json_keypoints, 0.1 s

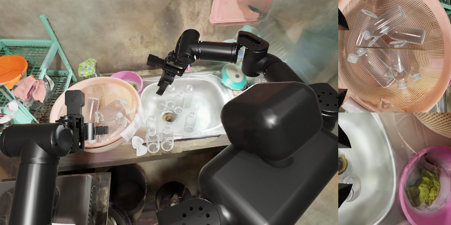R 618 -137 109, 27 27 -92, 70 -71 0, 52. L 491 263 274, 46 -32 -83, -58 -82 -1, 80. Camera -4 316 972, 45 -38 -81, -63 -78 2
{"right": {"points": [585.1, -169.7, 219.8, 592.6, -111.3, 109.2, 643.1, -162.6, 109.0]}, "left": {"points": [436.1, 300.9, 373.6, 462.0, 222.0, 273.5, 519.8, 304.1, 274.0]}}

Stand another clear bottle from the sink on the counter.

{"right": {"points": [597.7, -183.8, 207.6, 606.2, -126.6, 96.5, 655.0, -179.2, 96.3]}, "left": {"points": [436.2, 301.0, 373.7, 462.1, 222.3, 273.6, 519.7, 303.9, 274.1]}}
